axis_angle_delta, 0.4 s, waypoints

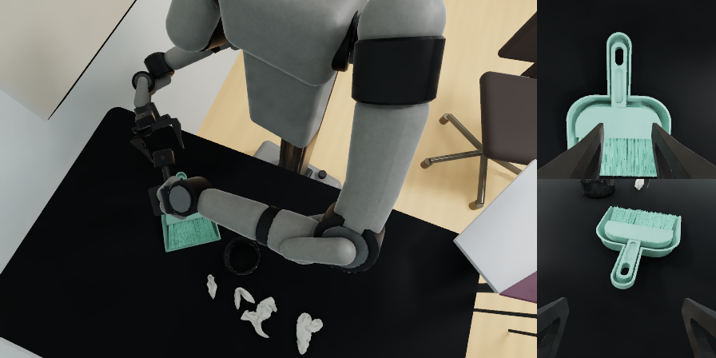R 240 -253 93, 45 75 -48, 86 -52 -1, 89. L 318 -128 122, -25 -28 -93, -73 68 -1, 37. Base. Camera 387 183 868, -28 -18 -94, -54 84 0

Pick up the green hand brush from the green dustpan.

right position: 0.0 0.0 0.0; rotation: 0.99 0.10 0.08 0.8
left position: 0.0 0.0 0.0; rotation: -0.51 -0.06 0.86 0.1; gripper: 3.7
base: 1.9 0.1 -0.3
